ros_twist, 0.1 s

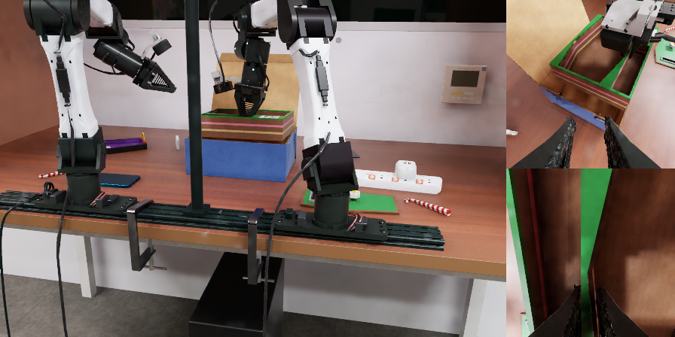R 314 -19 144, -6 15 -99, 100 -3 -7, 11. L 308 178 219, 36 -77 -53, -91 -42 0, 24. Camera -749 -257 367, 93 19 -31, 20 -98 1

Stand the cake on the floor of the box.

right_twist: {linear: {x: 0.007, y: 0.013, z: -0.004}, angular: {x: 0.00, y: 0.00, z: 0.00}}
right_gripper: {position: 0.000}
left_twist: {linear: {x: 0.000, y: 0.000, z: 0.000}, angular: {x: 0.00, y: 0.00, z: 0.00}}
left_gripper: {position: 0.024}
